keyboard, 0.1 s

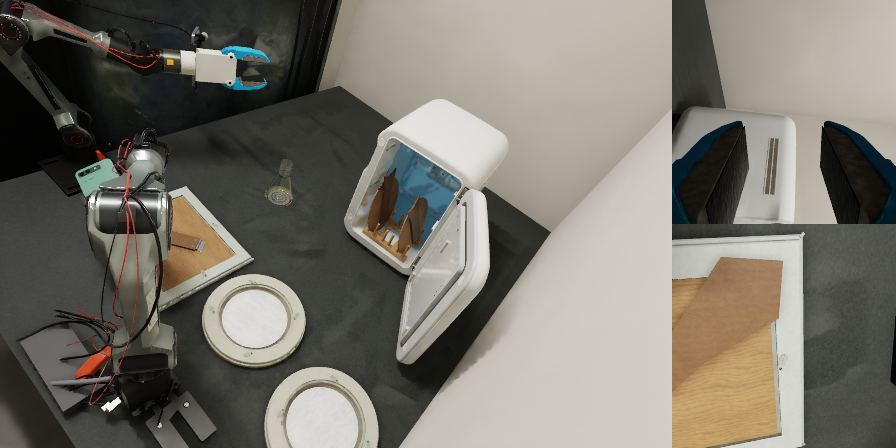R -262 817 622, -13 99 8, -66 -15 74, 23. L -60 541 1083, 95 -2 30, -6 -99 11, 49. Camera 863, 19 69 70, 96 -27 0

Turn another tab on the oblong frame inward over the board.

R> a1 r1 w9 e4 l1 x1
